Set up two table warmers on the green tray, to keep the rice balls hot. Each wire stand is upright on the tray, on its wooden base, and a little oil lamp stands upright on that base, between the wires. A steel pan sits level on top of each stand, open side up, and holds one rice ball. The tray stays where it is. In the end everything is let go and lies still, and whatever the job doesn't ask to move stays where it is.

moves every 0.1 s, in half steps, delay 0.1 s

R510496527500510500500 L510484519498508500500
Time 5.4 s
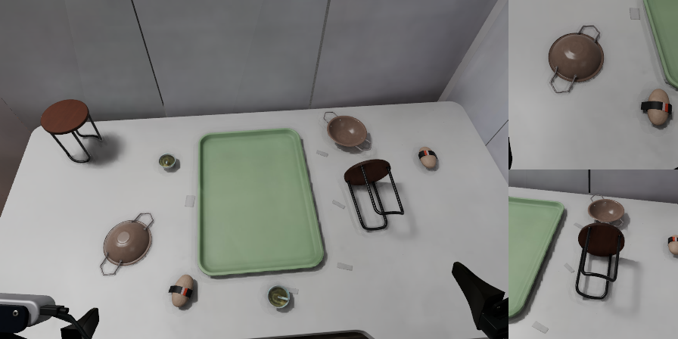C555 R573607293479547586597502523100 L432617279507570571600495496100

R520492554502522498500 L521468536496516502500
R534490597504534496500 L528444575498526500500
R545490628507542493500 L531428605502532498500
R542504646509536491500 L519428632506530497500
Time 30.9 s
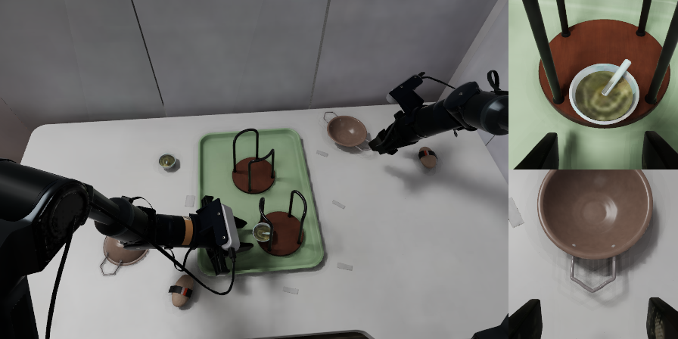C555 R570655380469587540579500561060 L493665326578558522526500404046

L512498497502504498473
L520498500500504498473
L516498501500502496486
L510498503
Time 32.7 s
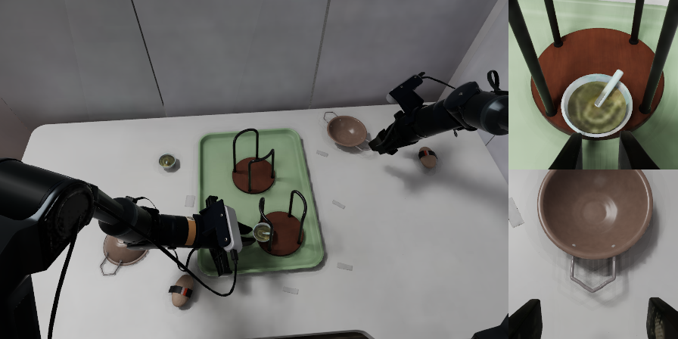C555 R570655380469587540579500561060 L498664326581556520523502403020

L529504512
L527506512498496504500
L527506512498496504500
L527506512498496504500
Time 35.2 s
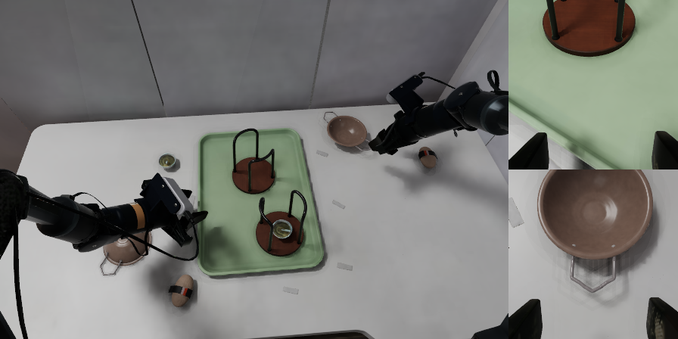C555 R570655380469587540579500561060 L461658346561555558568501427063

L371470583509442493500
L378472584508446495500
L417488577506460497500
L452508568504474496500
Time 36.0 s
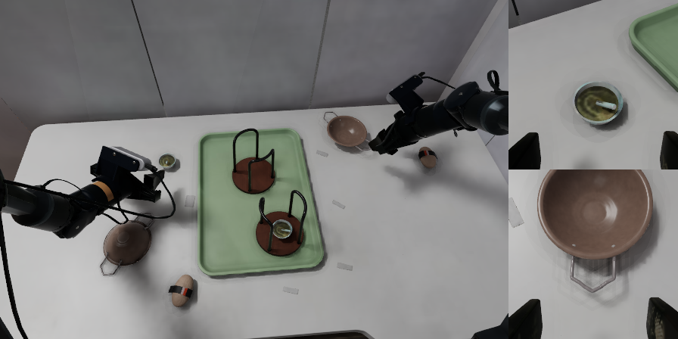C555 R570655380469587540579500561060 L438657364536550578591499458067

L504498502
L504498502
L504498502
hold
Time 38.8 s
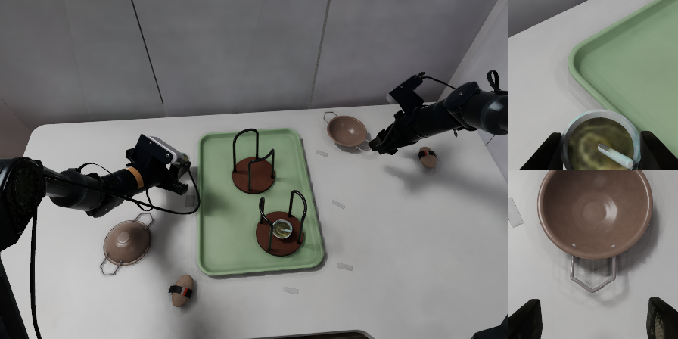C555 R570655380469587540579500561060 L461660367555551566576502435042

L633496425500554496490
L608500457500536496490
L590508484500524496490
L554508499500512496490
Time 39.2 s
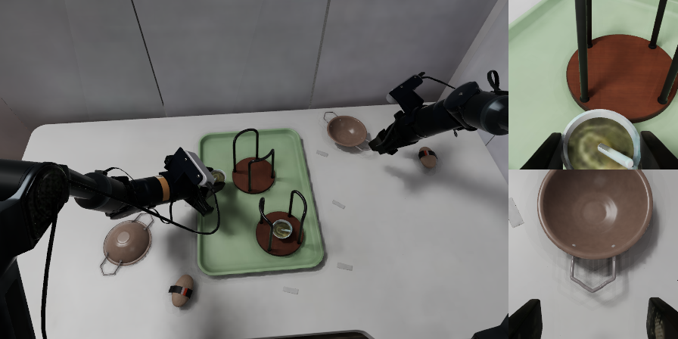C555 R570655380469587540579500561060 L479660359569551552559502419042

L526504500498504496490
L508500499
L504496498
L504496498
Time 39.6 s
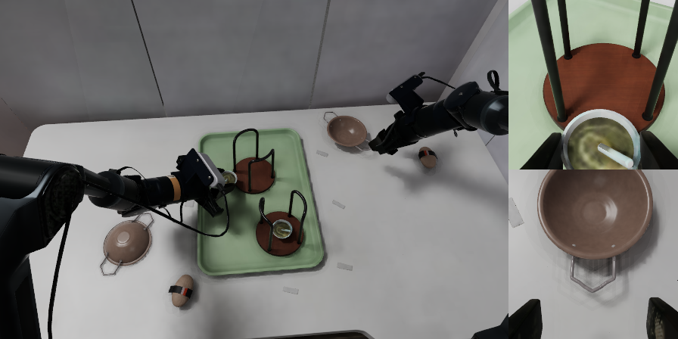C555 R570655380469587540579500561060 L483661359571550550557502418042

L504496498
L504496498
L504496498
L504496498
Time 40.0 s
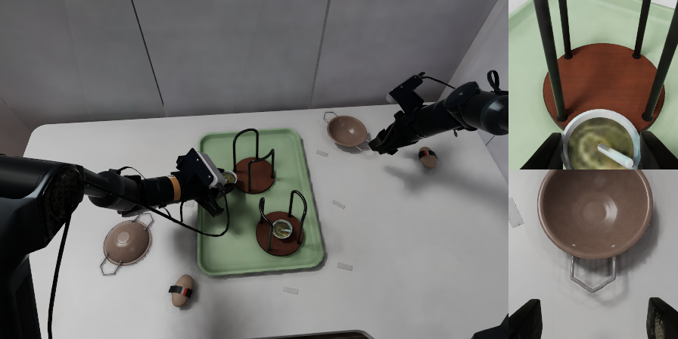C555 R570655380469587540579500561060 L483661359571550550557501418042

L504498498
hold
hold
hold
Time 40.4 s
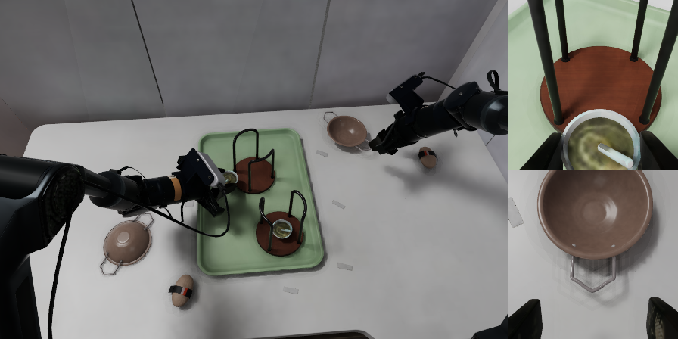C555 R570655380469587540579500561060 L484661359571550549557501418042

hold
L513508507
L527518514
L533520519
L530518521
L517518517
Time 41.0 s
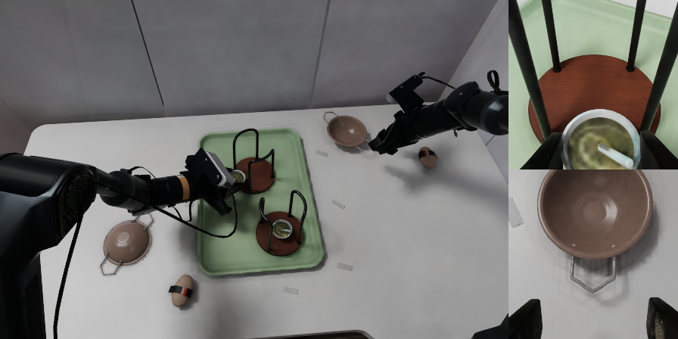C555 R570655380469587540579500561060 L489663361573548549556500417042

L507520513
L497518508500496504490
L496512504
L494508503500496504514
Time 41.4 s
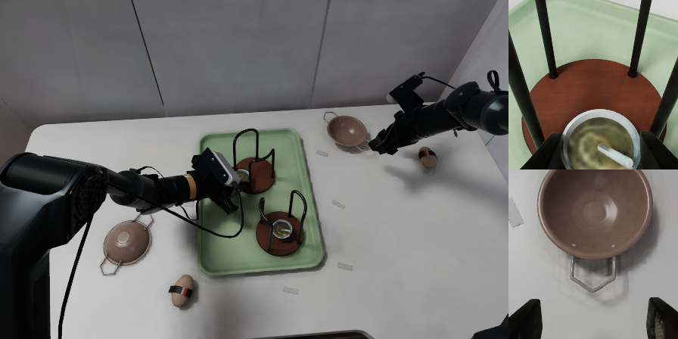C555 R570655380469587540579500561060 L490664362572548549556500417042

L494508501500498504505
L494508501
L494508501
L496508502
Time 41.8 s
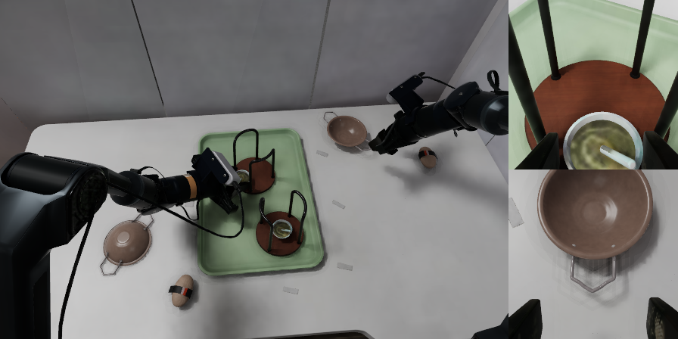C555 R570655380469587540579500561060 L490664362572548550557500418046

L477496490502498504500
L458480480
L445484467
L441490463498500498500
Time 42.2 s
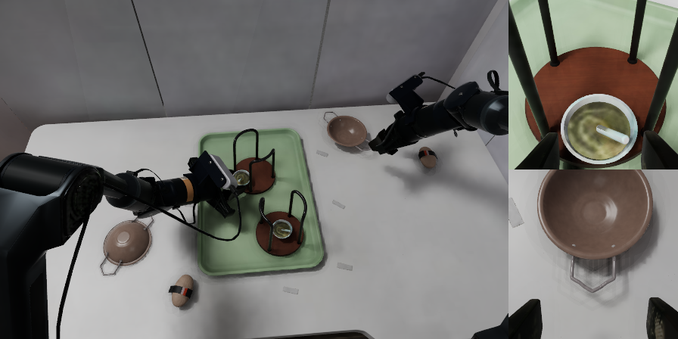C555 R570655380469587540579500561060 L486664359570551550558502418046

L468496475
L495496490
L512494503504504496474
L520496506504504496474
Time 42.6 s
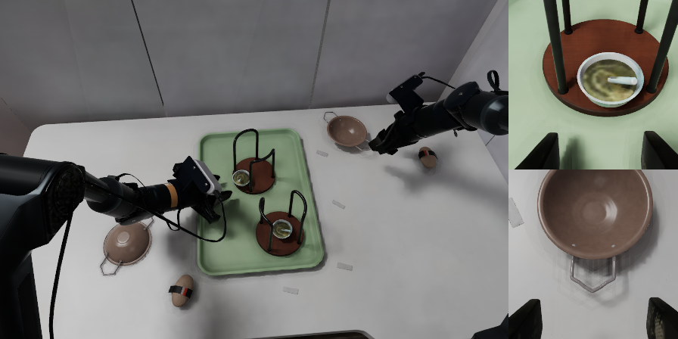C555 R570655380469587540579500561060 L481665357569552550558501419033

L518494506504502496487
L514492503
L508492503
L506492502
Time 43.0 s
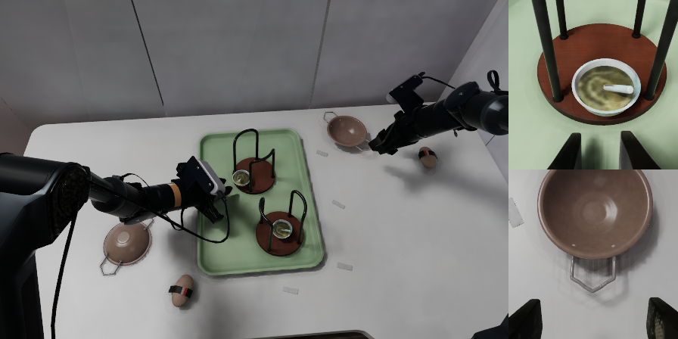C555 R570655380469587540579500561060 L482666357570551550558501419021

L506494502
L506494501
L506494502
L504494500
L502496500
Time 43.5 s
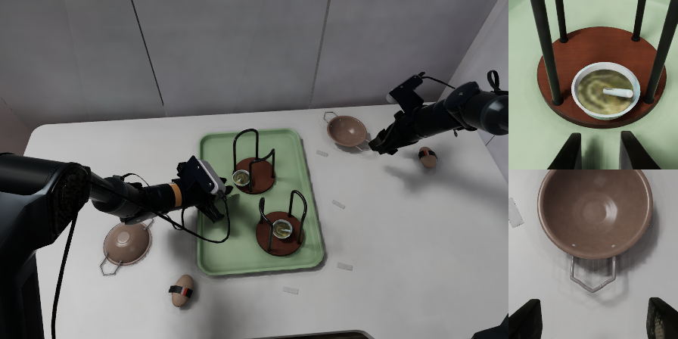C555 R570655380469587540579500561060 L483665357570550550558501418021

hold
hold
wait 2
R489524509498502500500 L512500505
R476546518498504502500 L523500508500496500500
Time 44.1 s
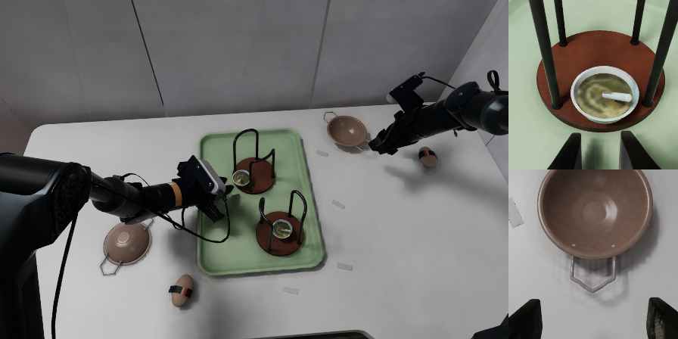C555 R570656380469587540579500561060 L483665358571550550557501418021

R472562526500506502500 L529500514
R472566528500506502500 L527502518
R480554528 L522504522
R484542527 L522506522
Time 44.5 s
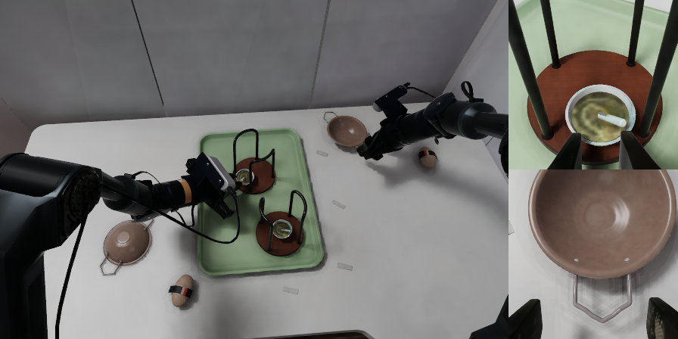C555 R565667383470587539581502558060 L489663360571548551558502418021

R491522517 L522508522496496502500
R495508510 L522508520496496502500
R498500504502500498460 L513508513496496502500
R500496504502500498460 L503506508496496502500
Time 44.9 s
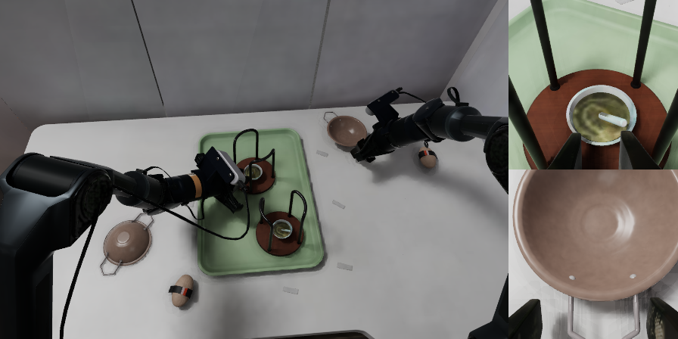C555 R564670385470587539582502558046 L493664363571548552558502418021

R500498502502500500469 L498508504496496502500
R500498502502498500477 L496508502496496502500
R500498502502498498477 L496508502
R500498500500500500477 L496506502
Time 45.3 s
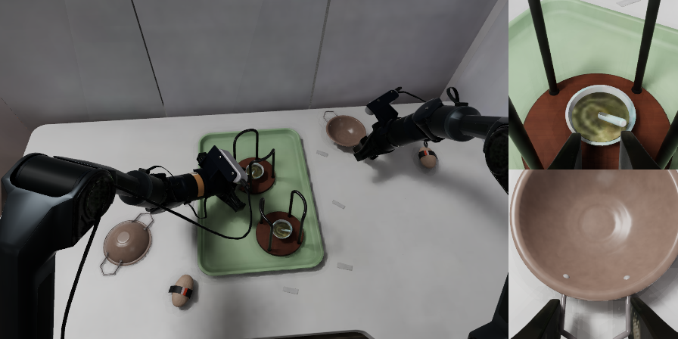C555 R564670385470587540581501558038 L494664364571548552558502419021

L496506502
L498504502
hold
hold
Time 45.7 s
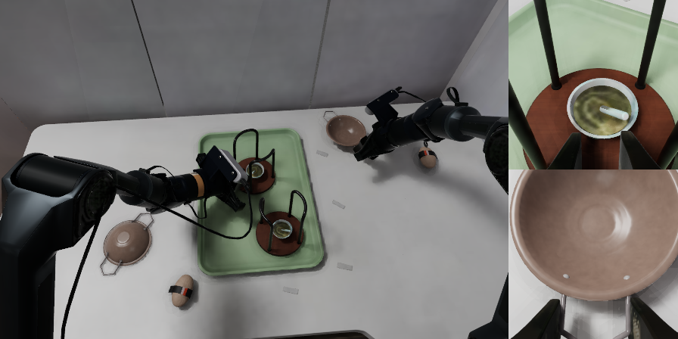C555 R564670386470587540581501558038 L493665364570549552559501419021

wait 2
R500450504506500499490 L479474490504500500500
R499400506510498499490 L456448478508500499500
R463382487508486499490 L415450487509490511500
R427388466502474500490 L383462502512480523500
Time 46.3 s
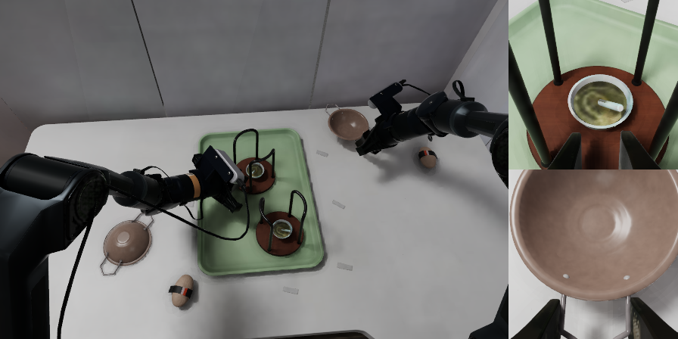C555 R564659387471585543581498559038 L488660362568549554561502421021

R390412445498462500490 L361474528509466539515
R371430433494456499490 L346482545502454548515
R365438430494454498490 L334478536491446553520
R367436433496454498490 L328474520483442553513
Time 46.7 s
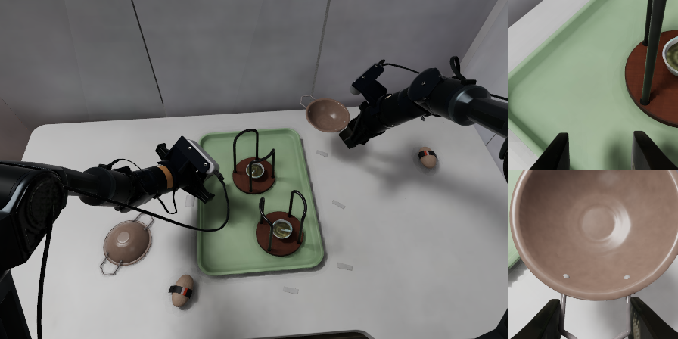C555 R543646377461586533565500576038 L466656368541561567574521436041

R369430435496456498490 L333472480468446545518
R371426437498456498490 L342472448456448540513
R380430442500458498490 L374478405440456525506
R390436445500460498490 L408484372429466512500
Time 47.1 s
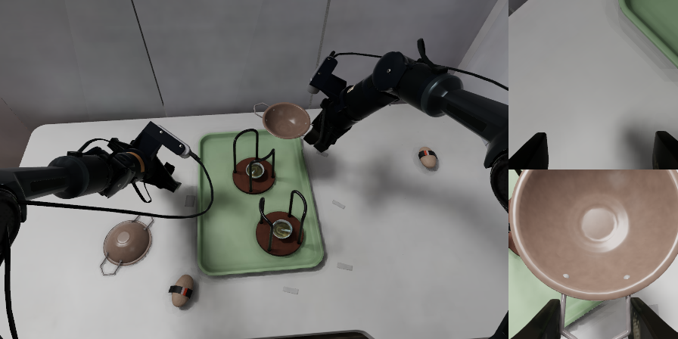C555 R521636367455587521544501590038 L440652363503581559584530455059

R421472459500472498490 L460496356426480494500
R448508472498480498490 L492500359429490486500
R477522486498490498490 L509512398449498486500
R492520495 L516522435467500487500
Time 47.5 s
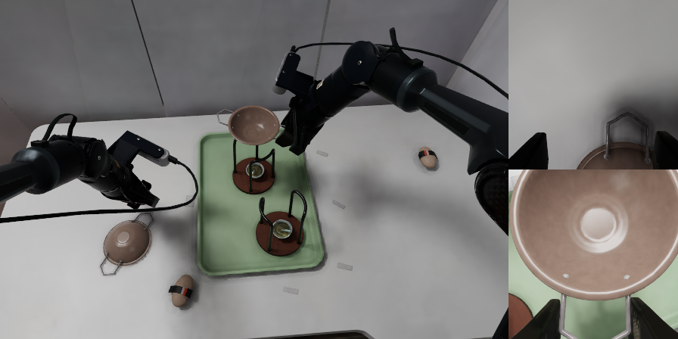C555 R510632361452587515531501595038 L436653342503597522590508456059

R498510498 L508516473487502493500
R502506500 L501512486494502498500
R502506500 L495510490
R502506500 L493508489
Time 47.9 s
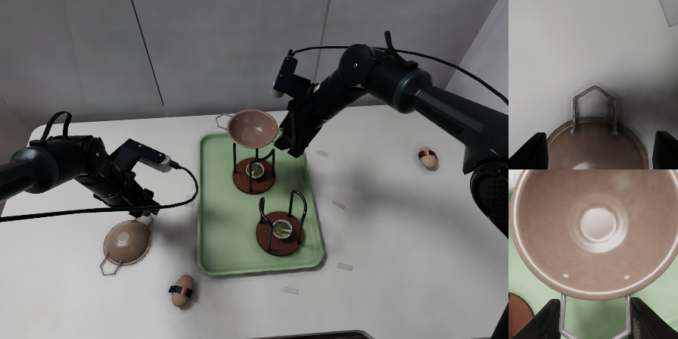C555 R510633361452587515531501595038 L438654340506598518590503456059

R502506500 L493508489
R502506500 L493508489
R500504500 L495506492
L497504494
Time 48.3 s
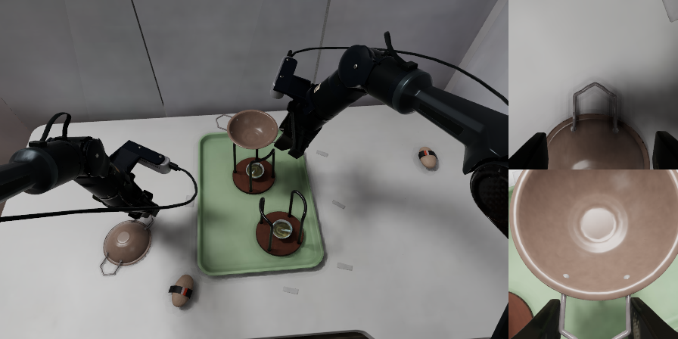C555 R510633361453587515530500595038 L437655339506598517590503456059

L498502498
hold
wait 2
R504522498 L500524504
R504544498 L497550508
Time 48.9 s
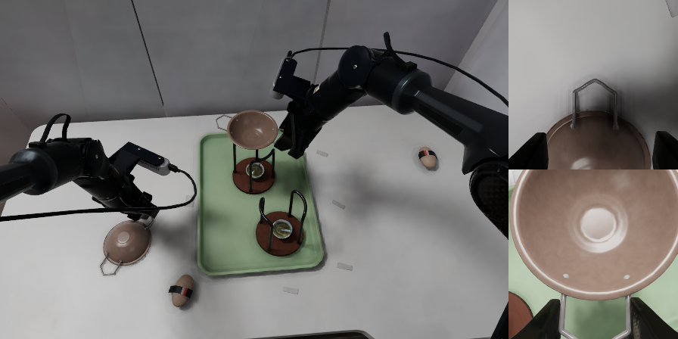C555 R510634361453587515530500595038 L437656338506599516589502455059

R504550498 L499568512502502498500
R502542500 L502572518
R500522502 L504558520
R500506504 L506546519
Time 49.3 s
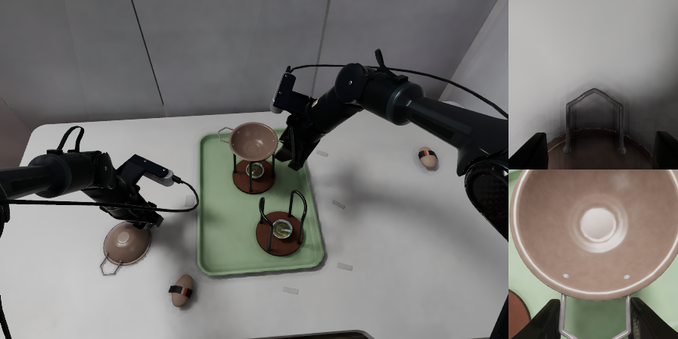C555 R510641360453587514530500595038 L437667338506599515589501454059

R500500502498502502520 L505526514
R500500500498502502520 L505510510
R500498500498502502514 L503502508
L501498508
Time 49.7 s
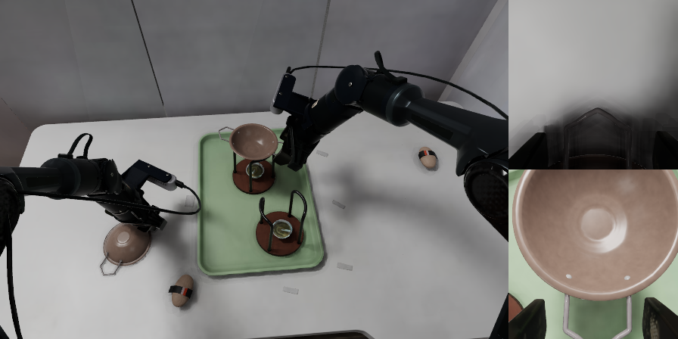C555 R510642361453587515530500595056 L437672340507599515589501455059

L501498508
L501498508
L501498506
L502500504502502500460
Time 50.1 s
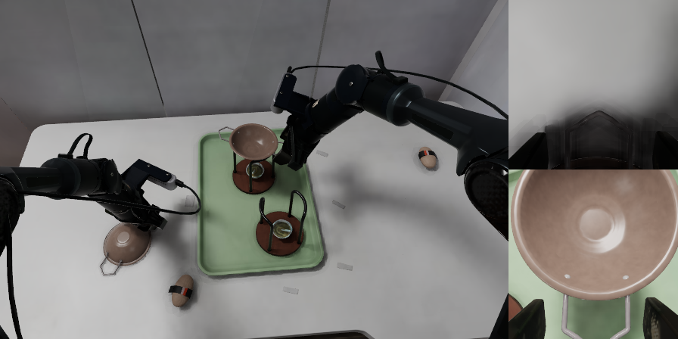C555 R510642361452587515530501595056 L437671340507598517589502455059

L502500502500502500460
L502500500500502500471
L502500500500500500478
L500500500500500500478
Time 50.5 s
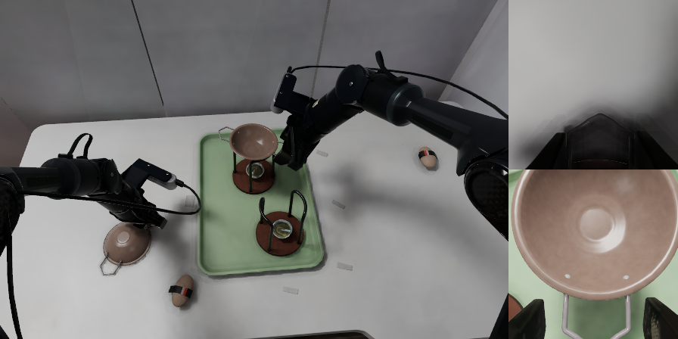C555 R510642361452587514530501595056 L437671340507598517589502455037

L500500500500500500478
hold
R514462497504500500500 L501458506504498498490
R527422492508500503500 L501414512508496497490
R526400472489514513500 L517382507502478480490
R522394456472530524500 L532370499491460465490
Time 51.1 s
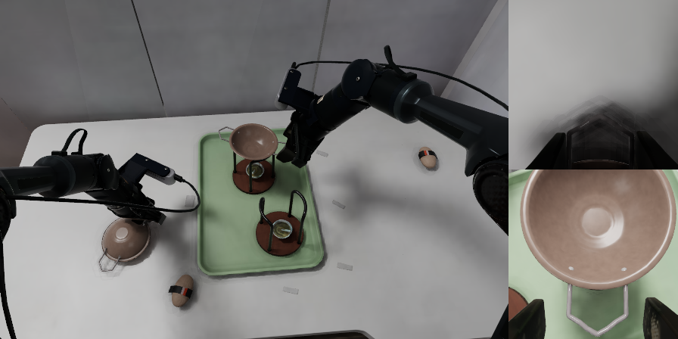C555 R513634360451586515532502595056 L438662342509598520590501456037

R509402439453542532500 L551372494482446448490
R498408430443548537500 L559374491479438438490
R492414425438550541500 L563374491481436434490
R490418423436550541500 L565372493481436434490
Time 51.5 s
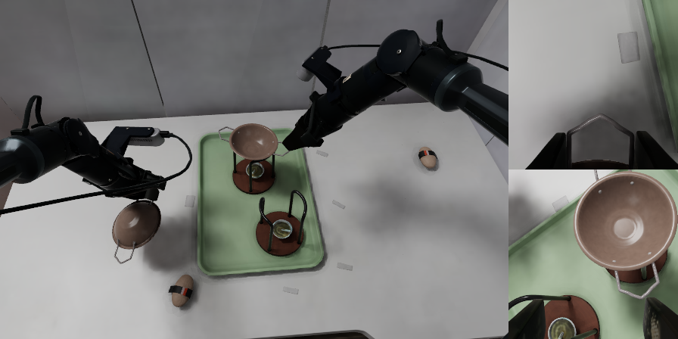C555 R514618350438578506552536577056 L446644341532593517595470489037

R490420423436550541500 L565370495484434432490
R490420423436550541500 L564368497484434432490
R490420423436552543500 L565368495484436432490
R492418423438552543500 L563370493482436432490
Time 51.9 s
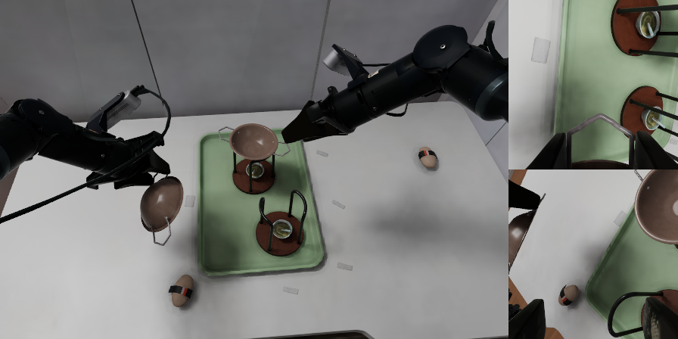C555 R512604340423563503559570540056 L455625341555579527575439526037

R492418425438550543500 L563378491480436432490
R492420427438550543500 L561384491478438432490
R494422431436552543500 L557398495479442436490
R493424435436552543500 L550408500481446442490
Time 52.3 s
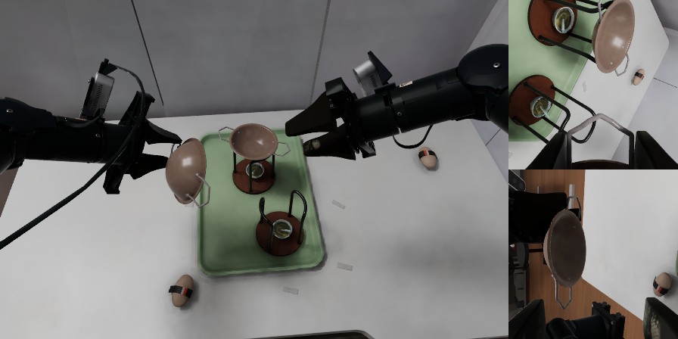C555 R511590327411545508545589495056 L465608339569560541535424555037

R491434441434554541500 L540430503482454452490
R487442445431554538500 L534446507483462462490
R481462460431550534500 L520464504490476477490
R478476474433546530500 L508478501497488488490
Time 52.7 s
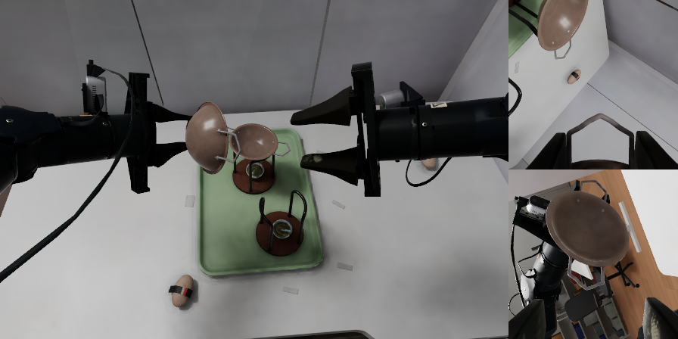C555 R509579319408532522518586452056 L471601340570550551505426567037

R469490491452534522500 L502484498501496494490
R462496501471524516500 L500486496
R476502504487514507500 L500486496
R490508503496508502500 L500486496
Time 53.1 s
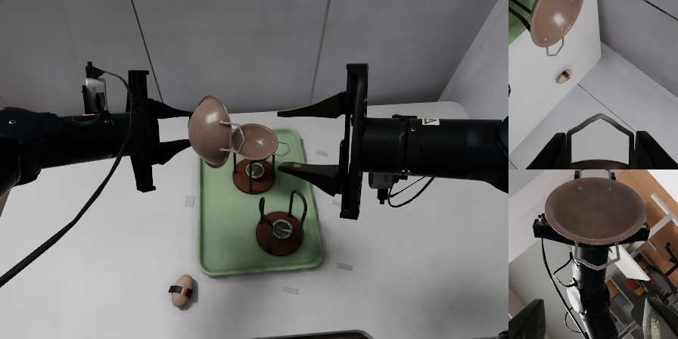C555 R503576317408526529500574433056 L471600340570550552502426567037

R498512504 L500488496
R500514502 L500492498
R498512500 L500496498
R498512500
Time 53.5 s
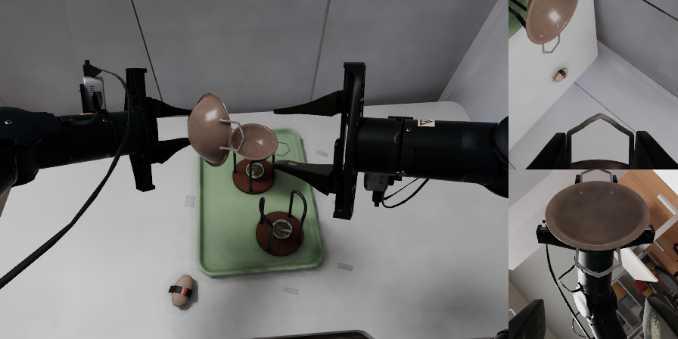C555 R503577318409526531498574432056 L471599340570548553502425567037

R500510502
R500508502
R500506500
hold
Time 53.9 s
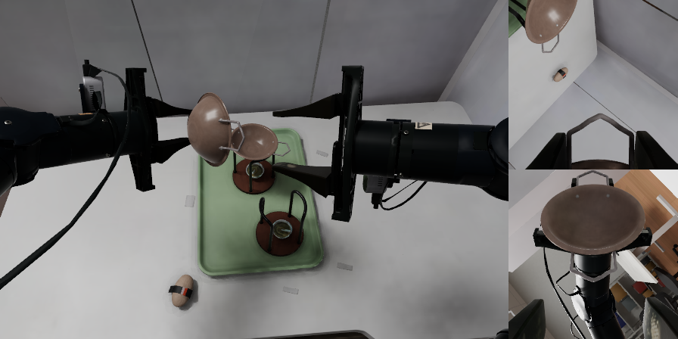C555 R503578318409527531499573432056 L471599340570548553501425566037

hold
hold
hold
R479506510
R458512521
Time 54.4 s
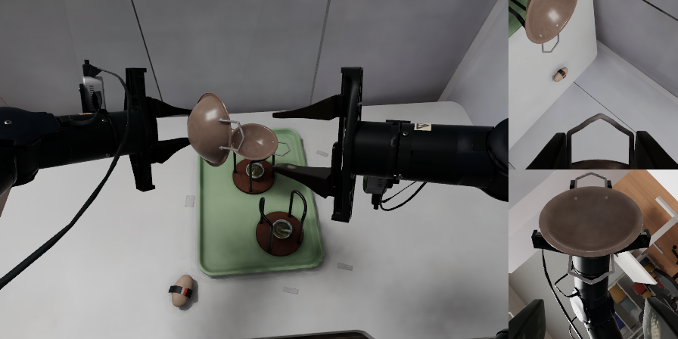C555 R503579318409528531499573432056 L471599340570548553501425566037

R444512525502498502500
R438502527
R446494524503500506500
R454490520501502506500
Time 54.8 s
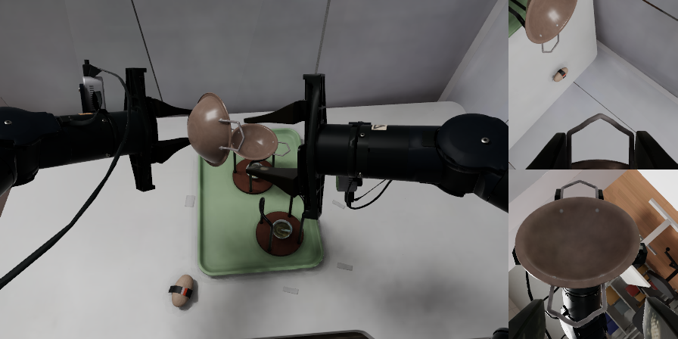C555 R493584321409530529502573432056 L471599340570548553501425566037

R473486514501502506500
R486484505
R494482501501500506460
R496480502502500504460
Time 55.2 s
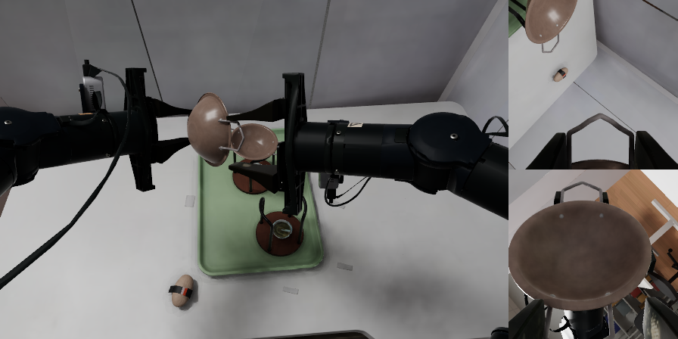C555 R490584323409528531500574433042 L471599339570549552503425566037

R498486498500498504473
R498488498500498504477
R498490498500498502478
R498490498500498502478
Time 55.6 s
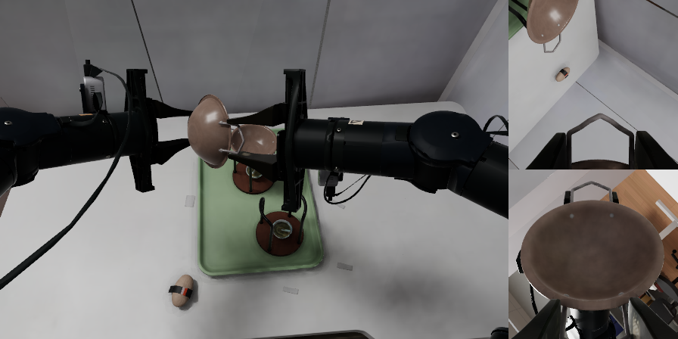C555 R490584324409528531500574433038 L471599339570549552503425566037

R498490498
R498492498
R500492498
R500494498
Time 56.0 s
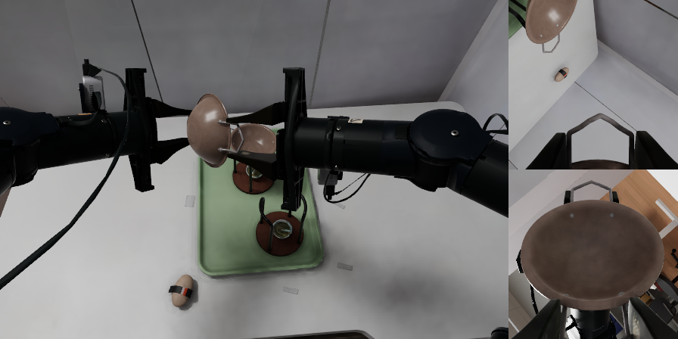C555 R490583324409528531500574433038 L471599340570548553502425566037

R498496498
R498496498
R500496498
hold
hold
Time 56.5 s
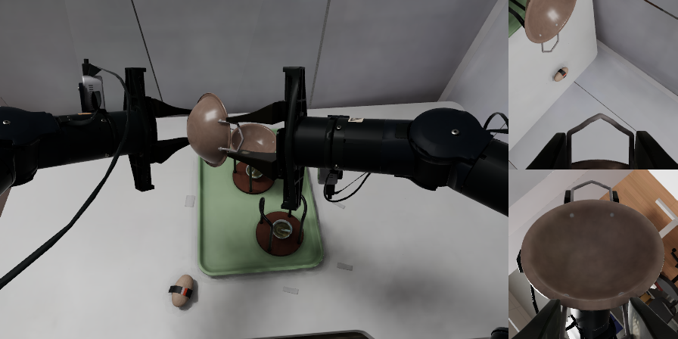C555 R490583324409528531500574433038 L471599340570548553502425566037

L502502500500500500523
L502502500500500500523
L500502500500500500517
R502504502 L500504500504502504500
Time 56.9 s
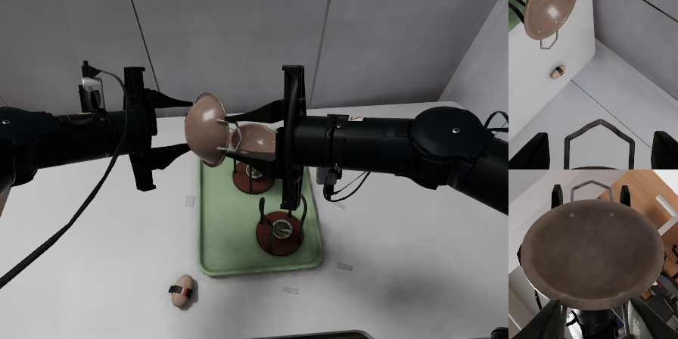C555 R489582323408527530500573432038 L471598339570548553499426568059

R502504504 L500504500504502504500
R502504504 L500504500504502504500
R502504502 L498504502
R502504502 L478472478508500503500
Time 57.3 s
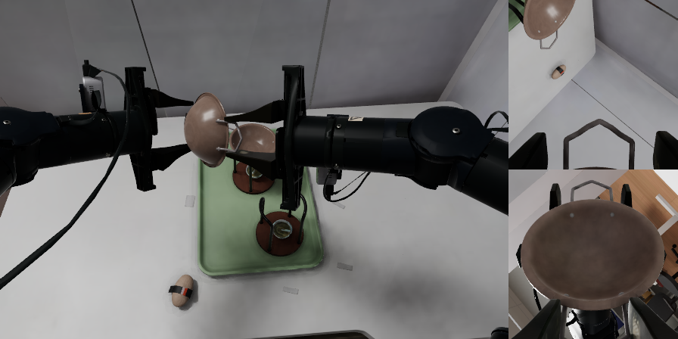C555 R489582323408527530500573432038 L471598340570548553500425567059

R502504500 L460442454512500503500
R502504500 L441448419511510513500
R502504502 L433472394506522525500
R510518503513502491490 L438524374498540544500
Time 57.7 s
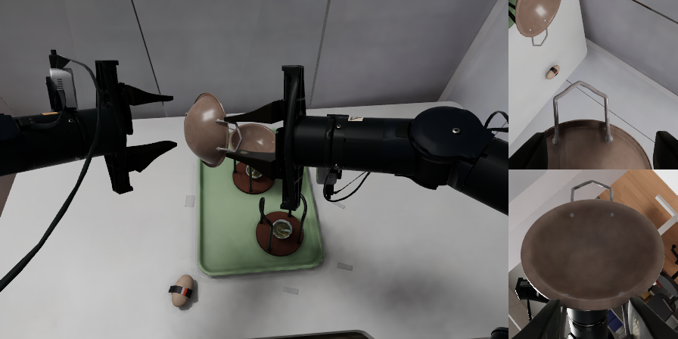C555 R489582323408527530500574433038 L463589331569547555506420560059

R516532501526502482490 L449560365497552560500
R526556504543500467490 L466590379498560568507
R533574509554498456490 L477608398500562570507
R541586510563494447490 L490624425506562571507
